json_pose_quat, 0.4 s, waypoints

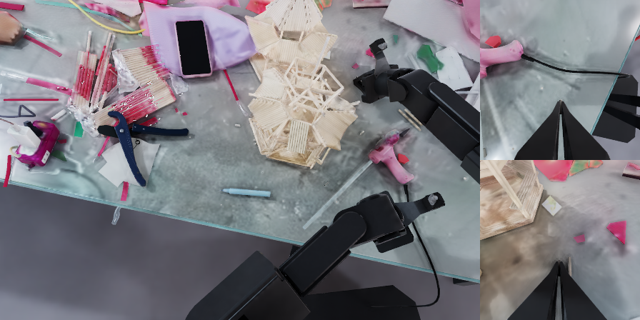R 676 -36 14, 65 27 -71, 38 -93 -1, 3. L 294 4 28, 12 -53 -84, -98 -21 0, 3. Camera 152 368 699, 42 -9 -90, -10 -99 5
{"right": {"position": [0.676, -0.036, 0.014], "rotation": [0.078, -0.907, -0.177, -0.375], "gripper": 0.003}, "left": {"position": [0.294, 0.004, 0.028], "rotation": [0.175, 0.747, -0.602, 0.221], "gripper": 0.003}}

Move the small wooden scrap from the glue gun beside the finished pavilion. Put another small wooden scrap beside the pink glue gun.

{"right": {"position": [0.681, -0.035, 0.017], "rotation": [0.078, -0.904, -0.183, -0.378], "gripper": 0.000}, "left": {"position": [0.295, 0.005, 0.015], "rotation": [0.174, 0.749, -0.602, 0.216], "gripper": 0.000}}
